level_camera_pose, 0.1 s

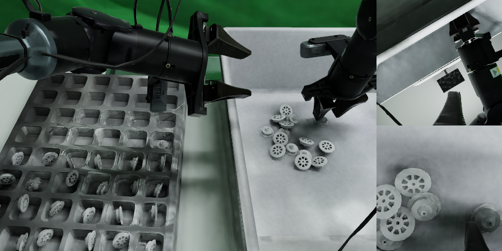R 272 465 450, -3 99 12, 98 0 22, 34. L 79 318 384, 90 39 20, 2 -51 86, 54. Camera 509, 1 75 66, 100 -1 0
R568616362497599512598500522034 L520580346590539520502449586054

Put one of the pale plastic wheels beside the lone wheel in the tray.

R568619363497599511598500522033 L520580346590539521502449586054
